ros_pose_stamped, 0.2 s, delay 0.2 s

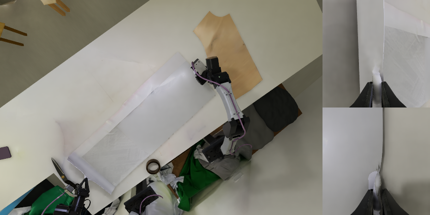R 484 -443 20, 21 14 -97, 17 -98 -11, 9. L 346 457 94, 50 -52 -69, 11 -75 65, 9. Camera 651 -161 1159, -18 1 -98, -55 -83 9
right_pose: {position: {x: 0.4842, y: -0.4430, z: 0.0204}, orientation: {x: -0.988, y: -0.081, z: -0.112, w: 0.064}}
right_gripper: {position: 0.0088}
left_pose: {position: {x: 0.3457, y: 0.4568, z: 0.0938}, orientation: {x: 0.910, y: 0.142, z: 0.224, w: 0.320}}
left_gripper: {position: 0.0090}

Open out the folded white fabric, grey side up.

right_pose: {position: {x: 0.4838, y: -0.4428, z: 0.0205}, orientation: {x: -0.988, y: -0.081, z: -0.111, w: 0.064}}
right_gripper: {position: 0.0000}
left_pose: {position: {x: 0.3437, y: 0.4567, z: 0.0927}, orientation: {x: 0.911, y: 0.148, z: 0.218, w: 0.317}}
left_gripper: {position: 0.0000}
